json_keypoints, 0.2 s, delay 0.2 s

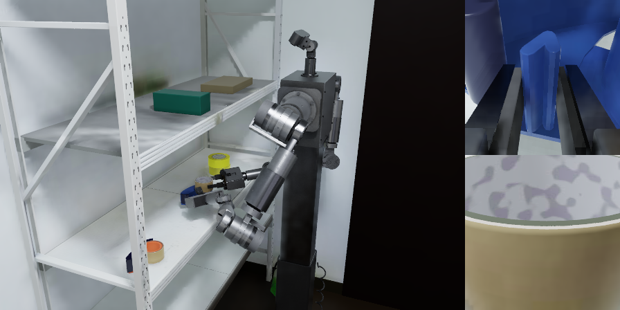R 424 66 120, 86 50 -14, 50 -86 0, 79. L 465 147 62, 74 -54 -40, -59 -81 1, 11. Camera -332 1656 900, 35 -87 -34, -93 -37 0
{"right": {"points": [321.4, 6.4, 136.6, 399.1, 109.1, 119.9, 449.1, 23.4, 120.3]}, "left": {"points": [376.6, 211.9, 110.5, 455.9, 134.4, 62.0, 474.4, 159.8, 61.8]}}

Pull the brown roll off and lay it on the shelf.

{"right": {"points": [321.5, 6.5, 160.6, 401.0, 105.8, 143.1, 447.1, 26.9, 143.5]}, "left": {"points": [375.6, 209.4, 110.3, 458.0, 136.2, 61.8, 469.8, 152.3, 61.6]}}
